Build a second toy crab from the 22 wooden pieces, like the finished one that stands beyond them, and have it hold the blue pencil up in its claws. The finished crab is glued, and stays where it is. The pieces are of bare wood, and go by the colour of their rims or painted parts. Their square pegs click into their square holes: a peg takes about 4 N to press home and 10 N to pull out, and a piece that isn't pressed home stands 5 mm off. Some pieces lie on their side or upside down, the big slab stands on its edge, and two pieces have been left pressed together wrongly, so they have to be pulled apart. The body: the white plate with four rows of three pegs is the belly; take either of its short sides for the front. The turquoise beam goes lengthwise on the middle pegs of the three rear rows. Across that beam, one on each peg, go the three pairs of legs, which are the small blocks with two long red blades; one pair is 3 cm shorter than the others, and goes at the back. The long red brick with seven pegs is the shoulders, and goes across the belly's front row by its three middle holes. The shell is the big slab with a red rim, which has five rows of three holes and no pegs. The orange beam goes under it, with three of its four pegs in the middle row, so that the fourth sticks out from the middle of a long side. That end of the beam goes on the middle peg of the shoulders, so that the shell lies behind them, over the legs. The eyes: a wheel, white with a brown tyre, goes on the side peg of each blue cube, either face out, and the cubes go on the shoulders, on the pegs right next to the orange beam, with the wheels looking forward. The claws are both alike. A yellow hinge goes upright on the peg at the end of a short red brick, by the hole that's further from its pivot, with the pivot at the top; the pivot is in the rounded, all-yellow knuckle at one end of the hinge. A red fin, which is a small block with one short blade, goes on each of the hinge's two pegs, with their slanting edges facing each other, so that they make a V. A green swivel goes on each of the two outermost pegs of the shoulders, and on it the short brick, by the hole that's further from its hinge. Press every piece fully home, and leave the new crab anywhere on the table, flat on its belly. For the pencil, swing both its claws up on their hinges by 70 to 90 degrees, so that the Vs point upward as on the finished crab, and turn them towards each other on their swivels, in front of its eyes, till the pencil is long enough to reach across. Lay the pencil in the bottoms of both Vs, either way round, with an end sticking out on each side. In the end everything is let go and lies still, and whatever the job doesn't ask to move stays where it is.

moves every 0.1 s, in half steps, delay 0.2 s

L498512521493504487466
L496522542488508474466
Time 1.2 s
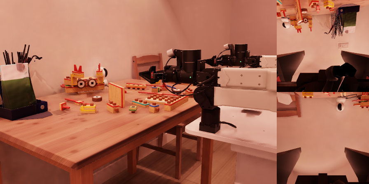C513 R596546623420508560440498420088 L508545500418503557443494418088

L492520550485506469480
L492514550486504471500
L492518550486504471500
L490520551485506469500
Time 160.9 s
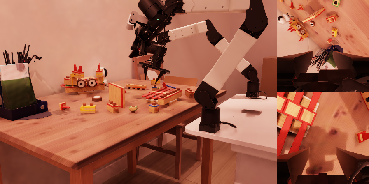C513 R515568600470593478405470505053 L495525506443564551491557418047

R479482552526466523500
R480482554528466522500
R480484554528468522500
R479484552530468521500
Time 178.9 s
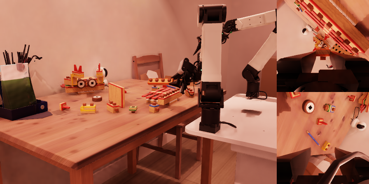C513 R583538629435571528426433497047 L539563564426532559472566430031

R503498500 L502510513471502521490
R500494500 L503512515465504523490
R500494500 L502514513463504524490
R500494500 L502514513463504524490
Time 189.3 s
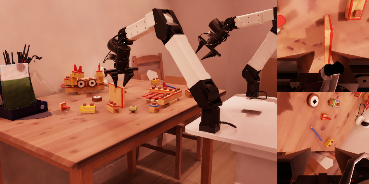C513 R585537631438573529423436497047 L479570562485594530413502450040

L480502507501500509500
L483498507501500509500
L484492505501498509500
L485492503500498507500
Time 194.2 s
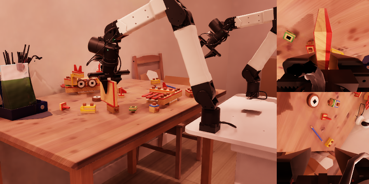C513 R585537631438573529423436497047 L470566512485595527412500452016

L517520463507506503490
L509512471505504504490
L505500489505504504490
L503504498505504504490
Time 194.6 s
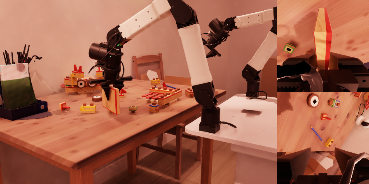C513 R585537631438573529423436497047 L474572503485595529411500454016

L503510500507504503490
L503512500506504501490
L501506502504502502490
L501506502
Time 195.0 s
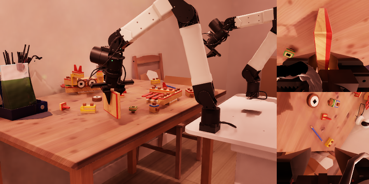C513 R585537631438573529423436497047 L475575501484594529411499455016

L503508500
L502508499
L503506500
L500502503506504501490
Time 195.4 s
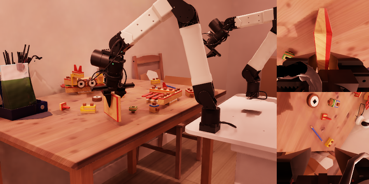C513 R585537631438573529423436497047 L475577500484594529411499454016

L499496506506504501490
L500494507
L500494507
L500494507
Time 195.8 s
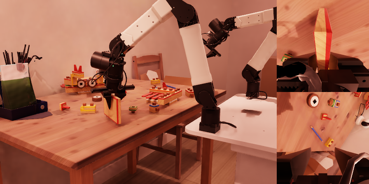C513 R585537631438573529423436497047 L475578499484594530411499455016

L500494507
L499494506
L500494503
L500496503
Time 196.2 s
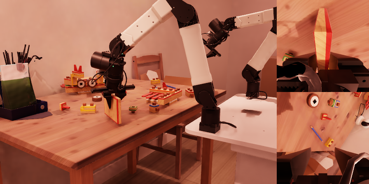C513 R585537631438573529423436497047 L476578500484594531410500456016

hold
hold
L500508500
L500520500
L500522500
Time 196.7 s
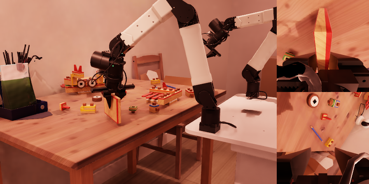C513 R585537631438573529423436497047 L475578500484593532410500456016

L500520500
L498512501500498503516
L500508500500498500516
L499504498500498500512
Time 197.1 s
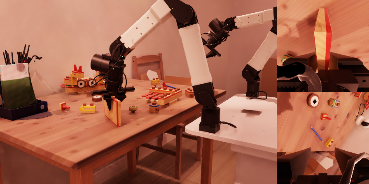C513 R585537631438573529423436497047 L475581500484593532410500456017

L500504497
L502504499
L502504499
L502504499
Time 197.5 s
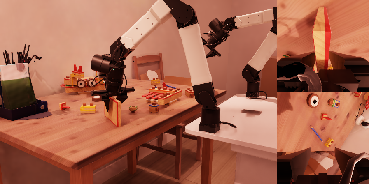C513 R585537631438573529423436497047 L475581500483593533410499456030

L506484491
L508464484
L510446480
L512440479
L511466487499502498508
L506494495498502497508
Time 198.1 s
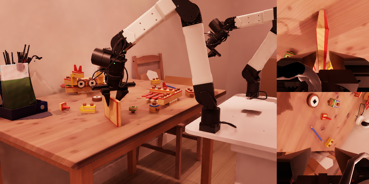C513 R585537631438573529423436497047 L476572497482593532411499454030

L504504499
hold
hold
hold
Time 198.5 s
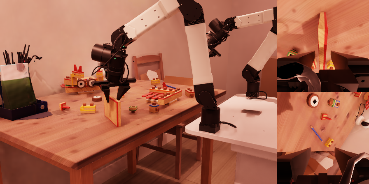C513 R585537631438573529423436497047 L477571497483593532411500454037

L496522508
L493544515500504500500
L492548516
L491538514
L493524510
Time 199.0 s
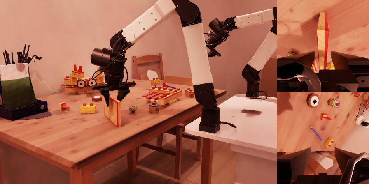C513 R585537631438573529423436497047 L476576498485594532410500456037

L495516506
L497508502
L498506501
L499504498500498500463
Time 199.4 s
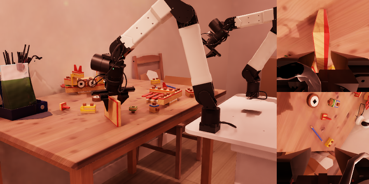C513 R585537631438573529423436497047 L475580500484593532410500457037

L500504500500498500463
L500502500500498500478
L499502498498498501486
L499502498498500501486
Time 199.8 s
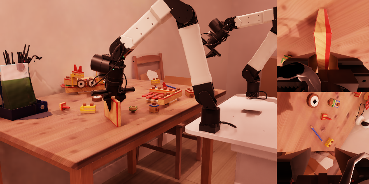C513 R585537631438573529423436497047 L475581500484593532410500457016

L499502498498500501486
L502474496
L504446495
L509450496496516501490
L512470496493532500490
L519492492490542497490
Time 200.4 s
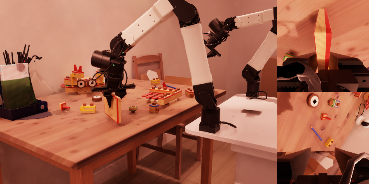C513 R585537631438573529423436497047 L475574499483594531409498458016

L519496492492544499490
L519496492492544499490
L519496492492544499490
L517498490494544499490
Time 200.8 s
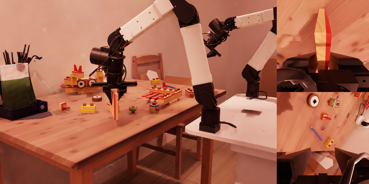C513 R585537631438573529423436497047 L478574498491595529402497480016

L520498490496544498490
L520496490498544497490
L519496492498546497490
L520496490498546497490
